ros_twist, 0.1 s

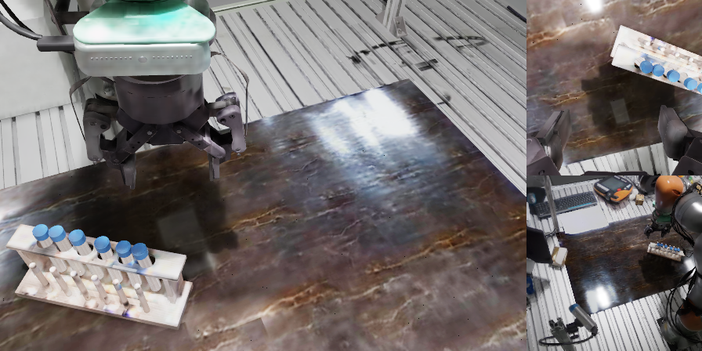R 519 -39 224, -7 -4 -100, -29 -96 6, 78. Camera 866 -88 607, -60 27 -75, 41 91 0

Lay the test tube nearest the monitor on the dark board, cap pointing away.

twist: {linear: {x: 0.003, y: -0.018, z: -0.046}, angular: {x: -0.29, y: 0.13, z: -0.63}}
gripper: {position: 0.078}
